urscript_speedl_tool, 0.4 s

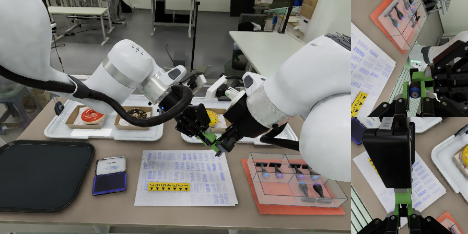R 126 398 373, -38 89 25, 56 1 83, 14. L 103 389 389, 72 53 -45, 38 -85 -37, 23. Camera 573, 2 63 78, 100 -3 0

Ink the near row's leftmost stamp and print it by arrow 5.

speedl(in_tool([0.000, -0.002, -0.030, -0.01, 0.00, -0.01]), a=5) # right
rq_move(170) # right
speedl(in_tool([0.001, 0.001, -0.001, 0.00, 0.00, 0.00]), a=5) # left
rq_move(255) # left
